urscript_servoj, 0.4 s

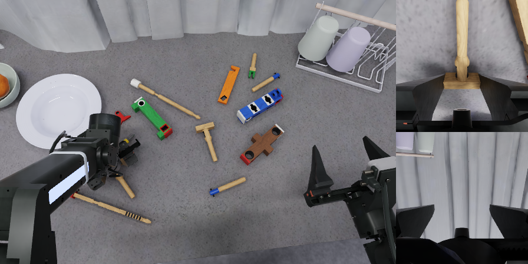R joints -3 2 -2 1 3 0, 246 -278 280, 99 -11 -9, 11 99 -1, 89. L joints -15 131 77 -23 -9 -38, 414 151 14, 21 9 -97, -37 93 1, 50. Camera 157 6 756, 36 -11 -92, -29 -96 1
servoj([-0.0490, 0.0413, -0.0280, 0.0120, 0.0563, 0.0005]) # right
rq_move(2) # right
servoj([-0.2578, 2.2796, 1.3388, -0.4005, -0.1575, -0.6690]) # left
rq_move(114) # left

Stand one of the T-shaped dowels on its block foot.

servoj([0.1375, 0.2270, 0.0387, 0.0384, 0.1995, 0.1037]) # right
rq_move(156) # right
servoj([-0.2558, 2.2248, 1.3628, -0.4835, -0.1340, -0.6709]) # left
rq_move(232) # left
